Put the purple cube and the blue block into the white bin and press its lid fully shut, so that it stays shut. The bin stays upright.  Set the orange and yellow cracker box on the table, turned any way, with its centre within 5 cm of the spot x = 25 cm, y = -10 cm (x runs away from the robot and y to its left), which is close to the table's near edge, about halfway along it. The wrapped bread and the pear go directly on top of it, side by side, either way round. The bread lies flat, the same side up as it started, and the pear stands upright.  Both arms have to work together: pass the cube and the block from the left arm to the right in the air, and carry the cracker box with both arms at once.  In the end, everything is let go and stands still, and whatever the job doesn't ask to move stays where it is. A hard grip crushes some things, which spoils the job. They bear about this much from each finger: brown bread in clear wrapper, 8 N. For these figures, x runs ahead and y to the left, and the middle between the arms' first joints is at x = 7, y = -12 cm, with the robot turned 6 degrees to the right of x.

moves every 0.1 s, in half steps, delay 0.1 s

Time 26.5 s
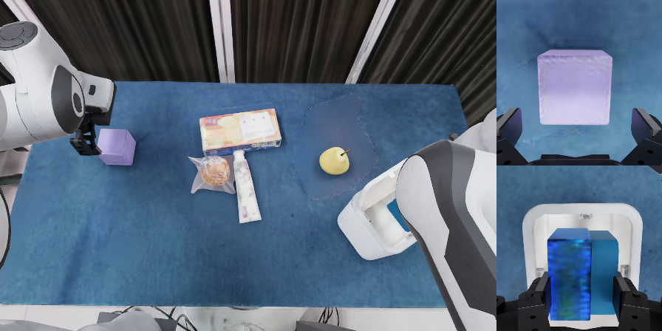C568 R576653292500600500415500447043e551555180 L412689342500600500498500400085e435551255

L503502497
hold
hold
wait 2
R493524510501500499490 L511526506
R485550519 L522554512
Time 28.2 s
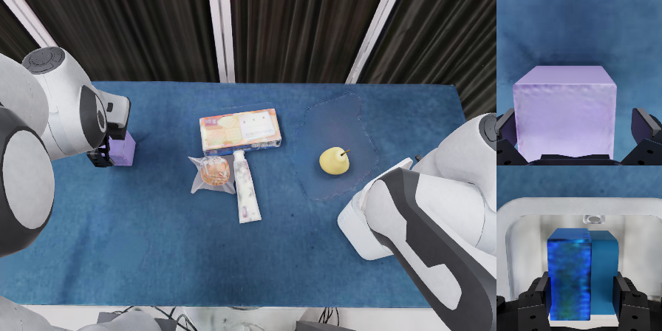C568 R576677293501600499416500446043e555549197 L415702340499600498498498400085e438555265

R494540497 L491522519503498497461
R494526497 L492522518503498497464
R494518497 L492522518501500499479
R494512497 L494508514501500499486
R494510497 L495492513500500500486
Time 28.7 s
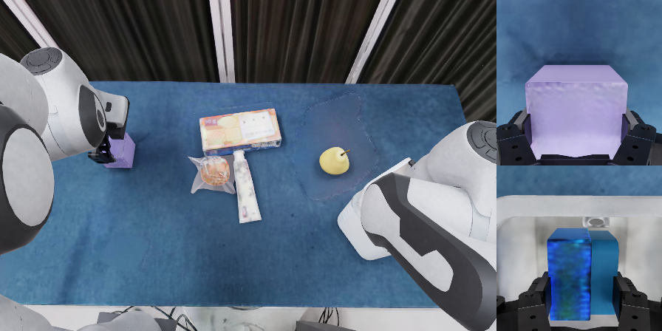C568 R576681293501600498416500446043e556548203 L415702341500600500499500400060e438555265

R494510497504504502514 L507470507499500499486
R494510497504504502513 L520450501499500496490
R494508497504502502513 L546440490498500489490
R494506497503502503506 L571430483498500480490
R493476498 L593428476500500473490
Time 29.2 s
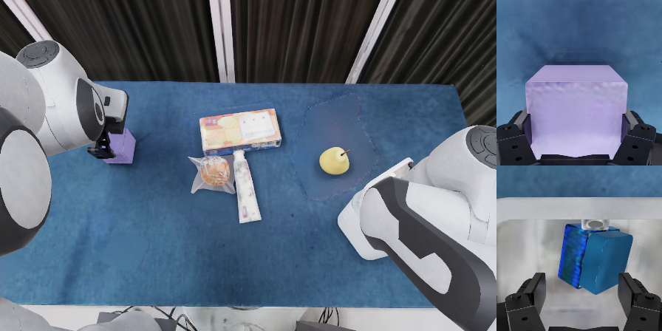C568 R576682293501600500416501447056e556548202 L417698343503600500499500400060e438554263

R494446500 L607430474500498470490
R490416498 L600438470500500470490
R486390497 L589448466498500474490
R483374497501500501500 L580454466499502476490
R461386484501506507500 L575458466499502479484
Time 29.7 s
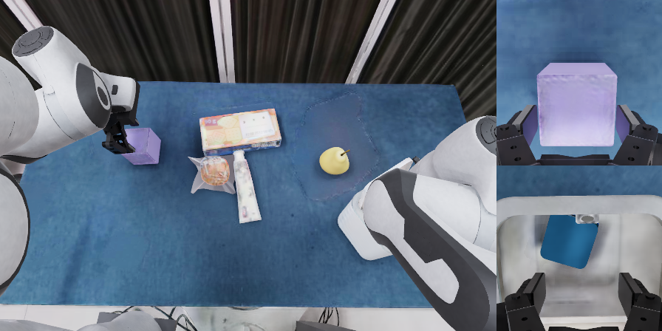C568 R575673293500600498415499447057e555550195 L432690342518598500500500400051e438551256

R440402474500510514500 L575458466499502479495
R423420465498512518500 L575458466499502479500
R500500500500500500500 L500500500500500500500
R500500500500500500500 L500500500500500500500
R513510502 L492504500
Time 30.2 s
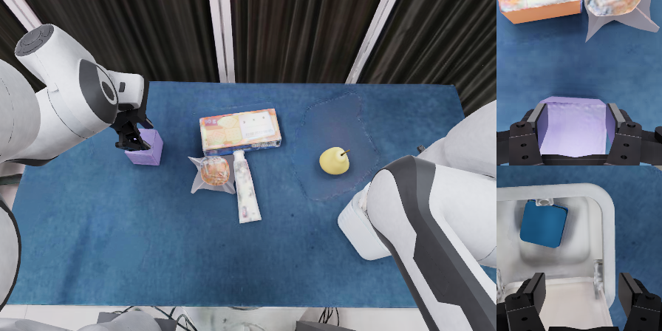C568 R567663292494600500413495451057e553554183 L439688342524597501500501400046e438550253

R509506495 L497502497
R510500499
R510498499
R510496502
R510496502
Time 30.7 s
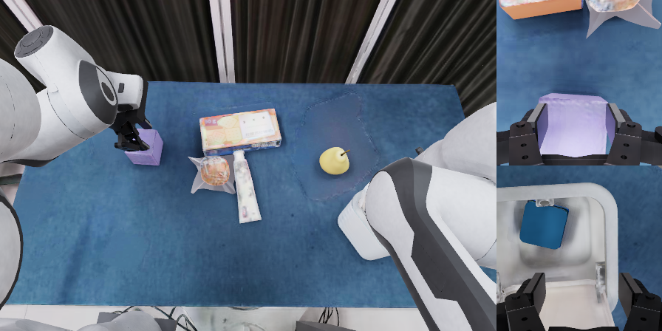C568 R567664291494600499413494451057e553553184 L439688341524597500500500400046e438550254

R510496502
R510496502 L504498499
R508496500 L504498499
R508496500
R508496500
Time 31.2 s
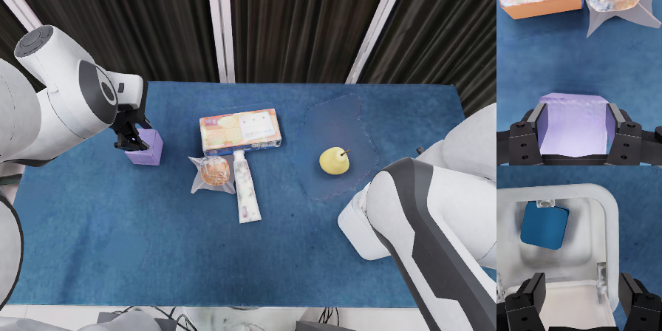C568 R568664291494600499413494452057e553553184 L439688341524597500500500400046e438550254

R506498500
R504498499
hold
hold
hold
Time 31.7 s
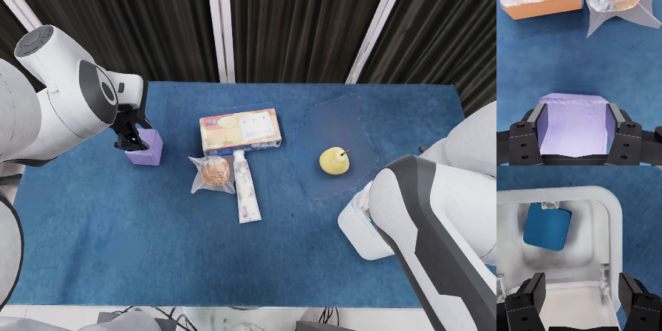C568 R568664291494600498413494451057e553553184 L439688341524597500500500400046e438550254

hold
hold
L490500501500502508539
L483502502501504516539
L476504503499504523537
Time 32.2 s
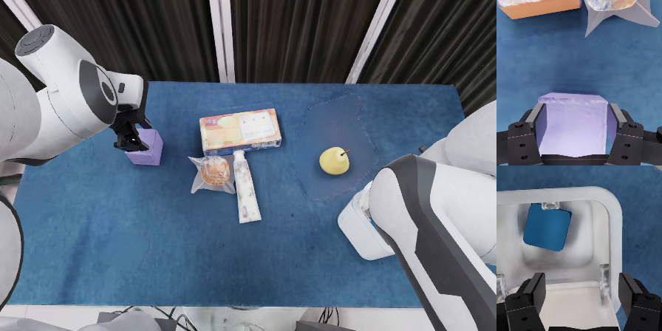C568 R568664291494600498413494451057e553553184 L438688341522598499498499400060e438550254

L476504506501504524524
L478504509503502524512
L481506509503502521500
L483506511505502520500
L481508509505502520500
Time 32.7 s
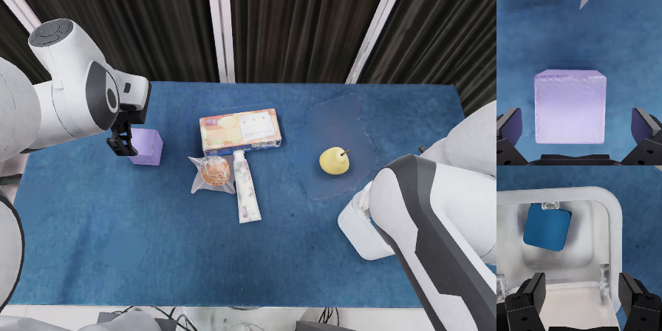C568 R568664291494600498413494451057e553553184 L434688341509600497495498400084e438550254

L484510509505502520500
L490510507504500513500
L497510506504500507500
L500510506504500504500
L500510506506498503500
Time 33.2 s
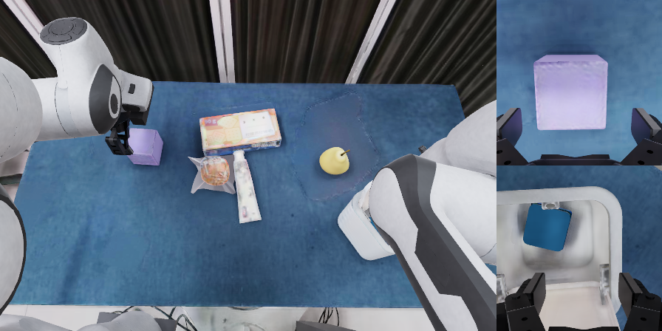C568 R568664291494600498413494451057e553553184 L431688342501600497493497400084e439551254

L500508506506498503500
L500508506
L501508501
L501508499
L503504497
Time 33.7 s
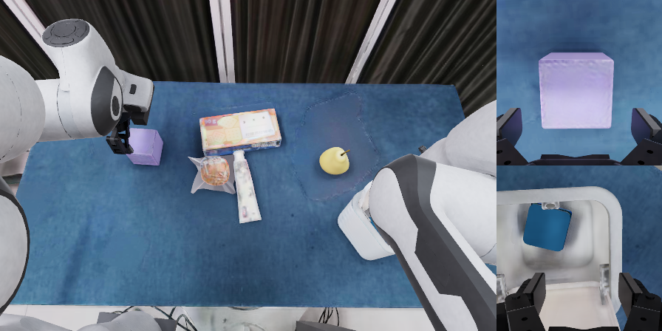C568 R568664291494600498413494451057e553553184 L431689343500600499494499400084e439551254

hold
hold
hold
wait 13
R493490496500502503528 L506524503
R486482494498504504528 L511552506500498500500
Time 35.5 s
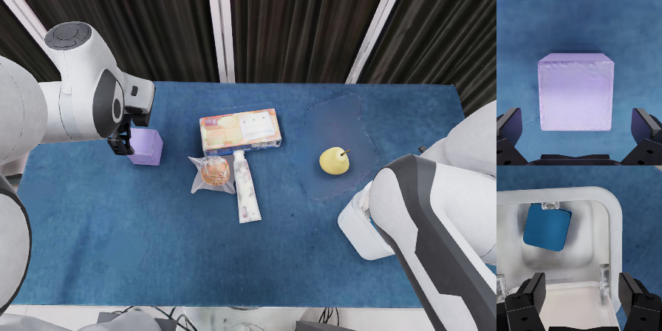C568 R568664291494600498413494451058e553553184 L431690343500600500494499400084e440551256

R476466489498506510527 L511572506
R466450488498510513514 L511590506
R454432486498514518500 L507590504
R441422484498516521500 L504584504
R431418485499518525500 L500566506
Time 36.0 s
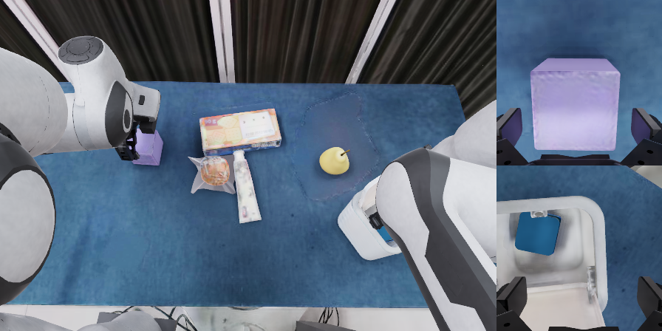C568 R566657287490599494412488454085e553555180 L432699342498600500495500400084e441553261

R423420487498518527500 L497550508
R415426494498520530500 L497534511
R411434501496520528500 L498524513
R406448517495520530500 L500520514499500496461
R403458525493520531500 L500520514499500496461
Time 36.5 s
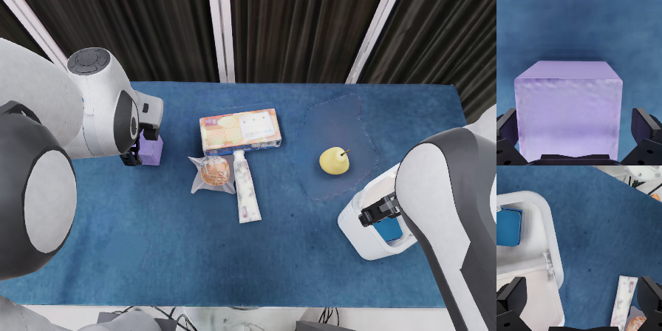C568 R555645285476597494410475463085e553559174 L432703342498600500494500400082e443555265

R401472538493520531500 L497520511499500496464
R402486548490520531500 L497518508499498499479
R405500559489518529500 L501490501499498499486
R407510570488518528500 L504464496497500500486
R414518572486516524500 L526442487497498491486
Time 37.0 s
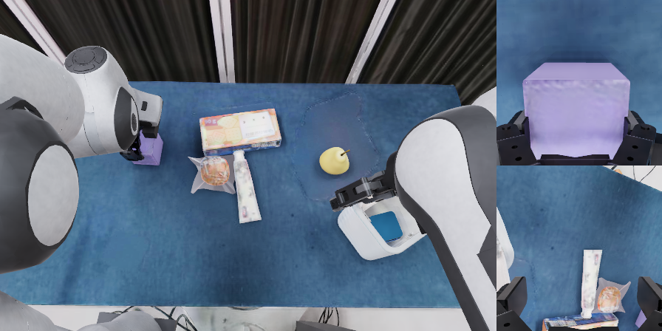C568 R541642290460592496412461473085e556557177 L432703343500600500494500400060e442555265

R421520568487514521500 L549424476498498483490
R426518564489512518500 L565410467497498476490
R429514561489512518500 L584408458498498469490
R430512560492512518500 L590412449498498466490
R429512558492514518500 L591420442498498466490
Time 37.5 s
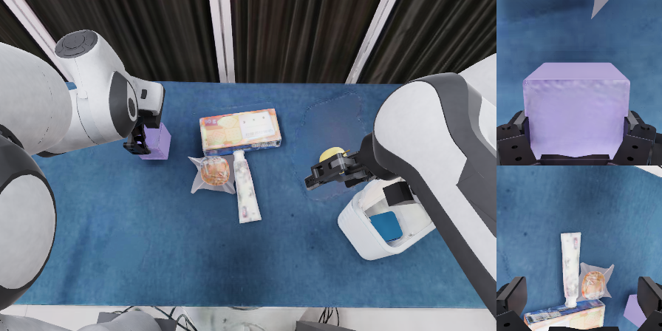C568 R533645298452588494415452479085e558551187 L440694343510599499496500400060e441552258

R440510547494512514500 L568442447498500474490
R440510547492510512500 L570446446498500474490
R439510549491512514500 L575446446498500472490
R433510554492512515500 L587440444497500467490
R442510546494510514500 L570448452498500474490
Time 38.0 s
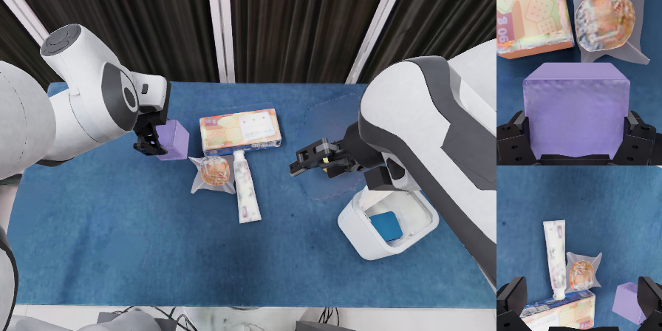C568 R526646304445584495418445485085e559549196 L454684338528596499497500400060e439549248

R440514547494510514500 L571444450498500474490
R439516549492512515500 L577440448498500472490
R432516553492512515500 L587436444498500469490
R442514546492510512500 L570446449498500474490
R440514547492510512500 L571444447500500473490
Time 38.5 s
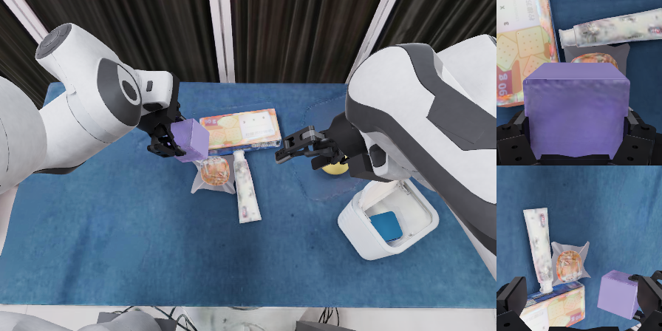C568 R519648309440580496421440489085e560547203 L466676334542591499498500400060e438547241

R439514549492512515500 L575442446498500472490
R434514553492514515500 L584438441498500466490
R443514545492510512500 L568448447498500474490
R446516542494510511500 L567448446498500474490
R448514541494510511500 L564448448498500474490
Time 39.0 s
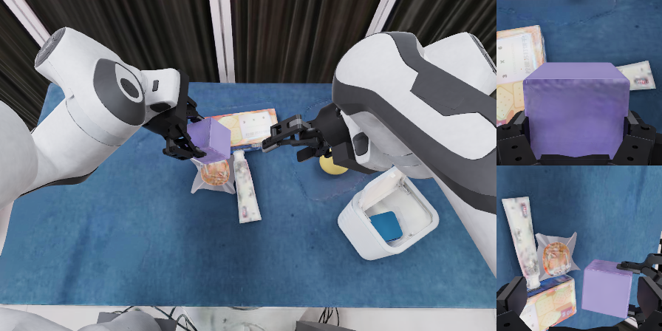C568 R514649314436576496424436493085e560546210 L478669331555584500500500400060e436547235

R449512539494510511500 L564450448498502474490
R451512535495508510500 L560454450499502476490
R456510532495508510500 L550460454499502479490
R459510530497506508500 L543464455499502482490
R462510527497506508500 L537468457499502484490
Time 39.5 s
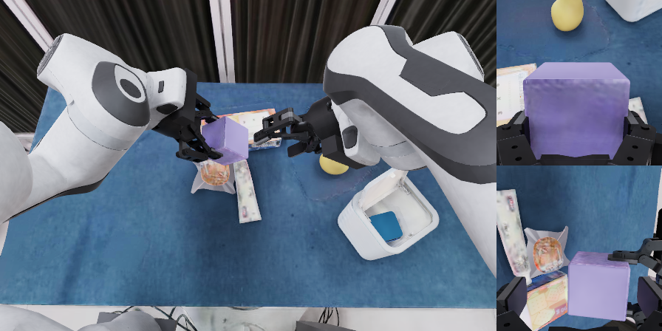C568 R510650317433574497426433496085e560546214 L486663328563578501501500400060e435546231

R462510527497506508500 L531470460498502486490
R464510526497506508500 L530472461499502487490
R464510526498506507500 L528472460499502487490
R464510526497506506500 L528474460499502487490
R462510524497506506500 L528474460498502486490
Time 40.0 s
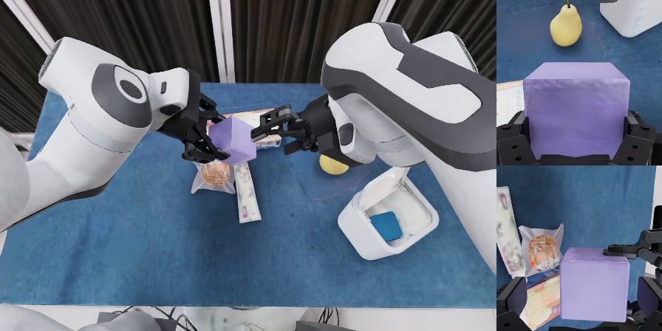C568 R509650319432573498427432498085e560546216 L490661326567574501501500400060e434546230

R465510521497504506500 L524476461498504489490
R468510522497504506500 L518480464499504490490
R470508520497504506500 L515482467499504493490
R471508519497504506500 L514484468499502493490
R471508519497504506500 L514484468499502493490
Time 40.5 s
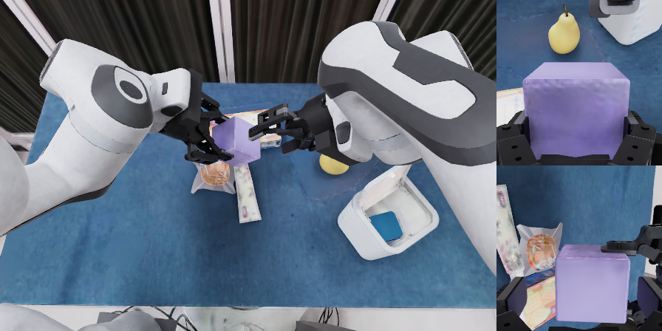C568 R508650319431572498428431498085e560546218 L491660326568573501501500400060e434546228

R475508515498504504500 L514484468499502493490
R483508511 L511484471499502493490
R493504507 L505488479
L500492489
R503496500 L497496497
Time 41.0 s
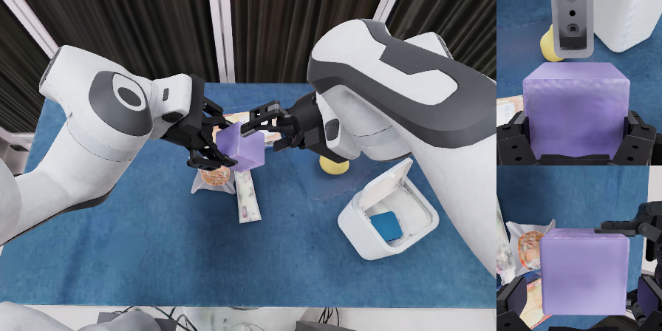C568 R504652321430571498429430500085e559546221 L493658322570571500500500400060e432546226

R504494499
R504496496 L500504506
R504496496 L501506504
R504496496 L501506504
R504496496 L501506504
R504496496 L500506506
R504496496 L500504506
R504496496 L500504506
R504496496 L500504506
R504498496 L500504506
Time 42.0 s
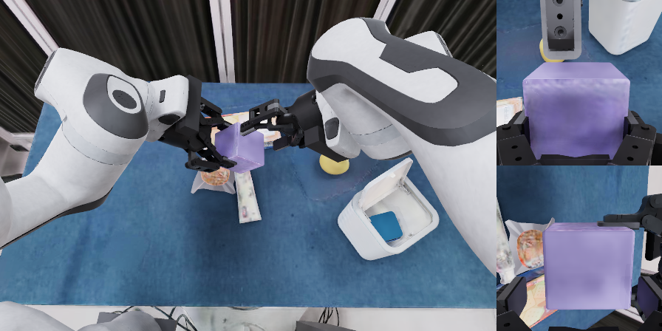C568 R504651322430571498429430500085e559546221 L493657321571570500500500400060e431547224

R503500494 L500504506
R503502494 L500504506
R503502494 L501502507
R502502496 L500500506
hold
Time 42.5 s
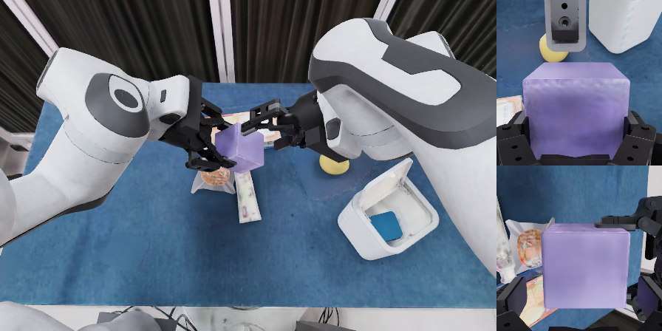C568 R504651322430571498429430500085e559546221 L493658322571571500500499400060e432546225

hold
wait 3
R485506495
R468514492
R461522490
R458530493
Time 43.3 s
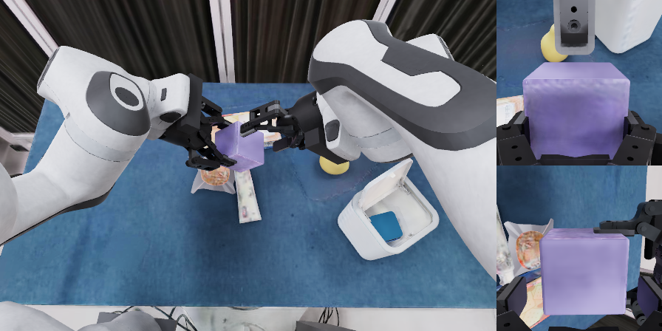C568 R503652321429571498429429501085e559546220 L493658322571571500500499400060e432546226

R466532499
R474532505
R481528509
R484524512
R487522512
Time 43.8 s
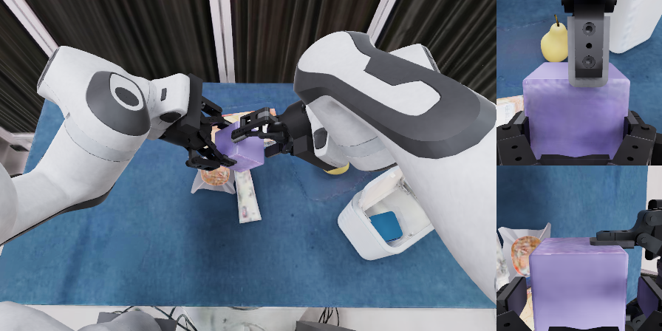C568 R500654319430571499429430501085e558546220 L493658322571571500500499400060e432546226

R485520511
R485520511500496500466
R485518511500496500466
R485518511500498500467
R485512511500498500483
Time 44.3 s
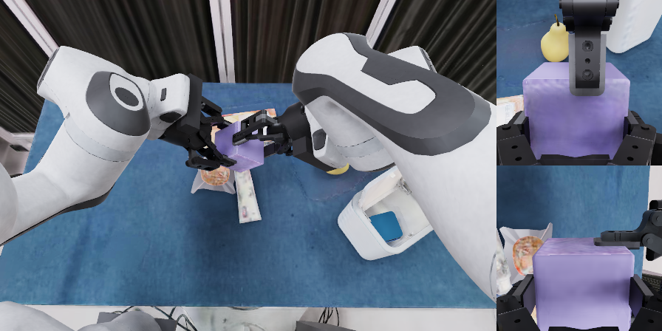C568 R500655319430571499429430501065e558547221 L492658322571571500501499400060e432546226

R488510511500498500487 L503494497
R490508510500498500487 L506492497
R491508511500498500487 L506492497
R491508511 L506492497
R491508511 L506492497
R491508511 L506492497
R491508511 L506492497
R491508511 L506492497500502500525
R491508511 L506492497500502500525
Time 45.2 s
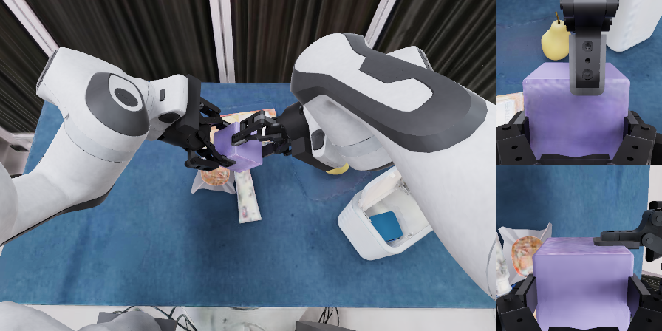C568 R499656320430571498429430500065e558547223 L492659322571571500501499400060e432546226

R490508510 L506492497500502500525
R493506510 L500496500501500501514
R495500510 L491504503
R498496507 L489510502
R500492503 L489512502
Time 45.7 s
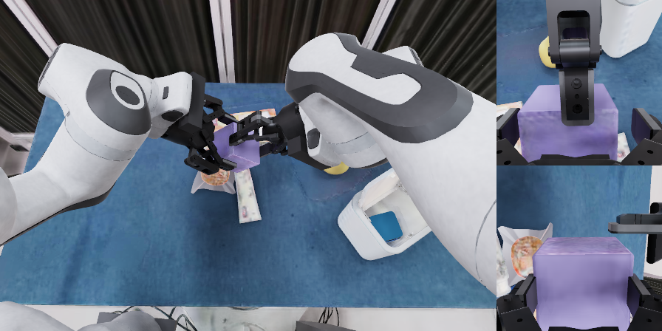C568 R498658321430571497429430500065e558547225 L494656321571570499499499400085e432546225

R501492499 L487512501
R503492497 L487512501
R503494497 L489512500
R504494496 L493510498
R504494496 L496508498
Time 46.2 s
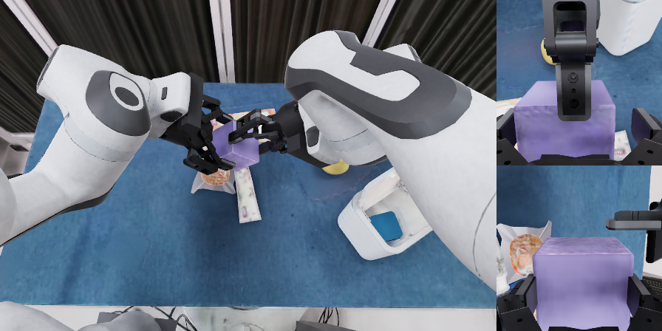C568 R498657321430571497429430500065e558547225 L493657322571571500501499400085e432546225

R530486494 L479502498
R557478494 L460498499
R579468473503498494490 L445498502499502501500
R595464452505494487490 L438498503496502501500
R599464430504488480490 L439496502494502500500
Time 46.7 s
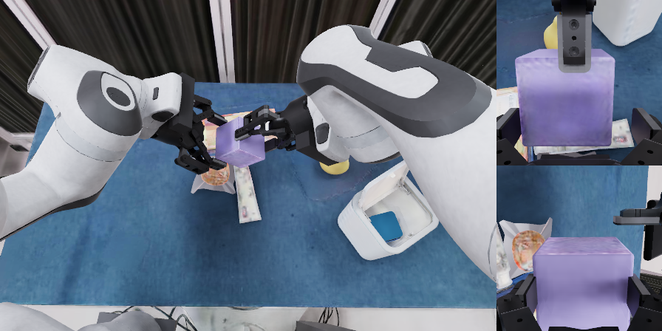C568 R504654322430571499429430499065e559547222 L486659323569572500502499400085e431547225

R573474429502488482490 L459492503
R565476417501488480490 L473500512493504504500
R565480412501488477490 L481510521487506509500
R573482402501488475490 L483520529481506512500
R565486417499492479490 L489520532483504511500
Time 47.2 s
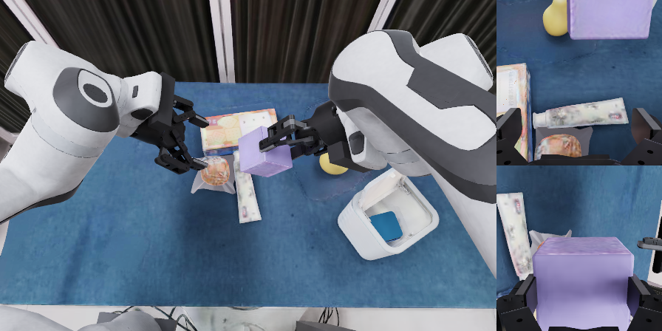C568 R514648312436577496424436489065e560547208 L479660323566575497502495400085e431547226

R568482415501492477490 L486532541481504512500
R571482412501492475490 L483540543478504515500
R577480406501490472490 L481544545475504515500
R567484419501494477490 L486536541478504512500
R568484417501494477490 L486536543478504512460
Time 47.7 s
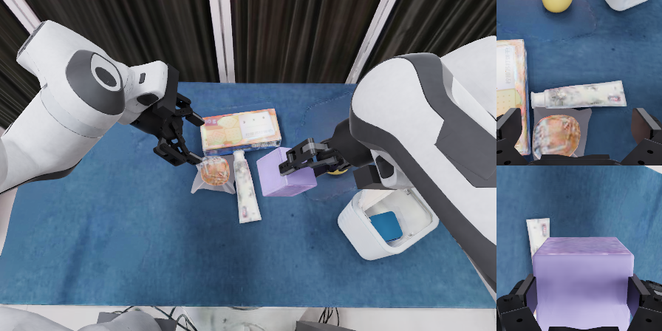C568 R523643300445583494419445481065e559550192 L476666327559580489503485401085e435547236

R574484415501492475490 L483538543478504515460
R581484408501492472490 L480540546477504516460
R568488423502496476490 L486532541481504512465
R573488423502496476490 L484534542478504512480
R579490421504492472490 L483538543477502513491
